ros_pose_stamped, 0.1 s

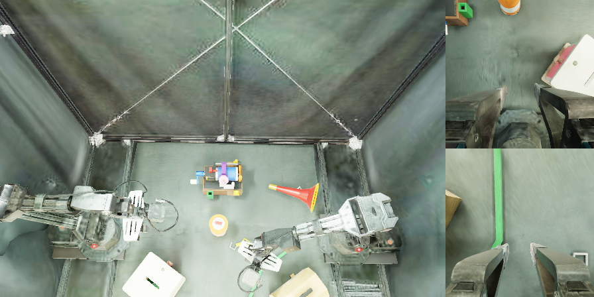R -107 -110 56, -23 11 -97, 43 90 0, 26. L 1 255 237, 0 -30 -95, -100 -1 0, 32. Camera -229 12 1245, 45 0 -89, 2 -100 1
right_pose: {position: {x: -0.1070, y: -0.1100, z: 0.0562}, orientation: {x: -0.218, y: -0.967, z: -0.030, w: 0.126}}
right_gripper: {position: 0.0256}
left_pose: {position: {x: 0.0013, y: 0.2545, z: 0.2371}, orientation: {x: 0.704, y: -0.694, z: 0.106, w: 0.106}}
left_gripper: {position: 0.0318}

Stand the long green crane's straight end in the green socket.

right_pose: {position: {x: -0.1282, y: -0.1243, z: 0.0463}, orientation: {x: -0.215, y: -0.968, z: -0.028, w: 0.125}}
right_gripper: {position: 0.0260}
left_gripper: {position: 0.0317}
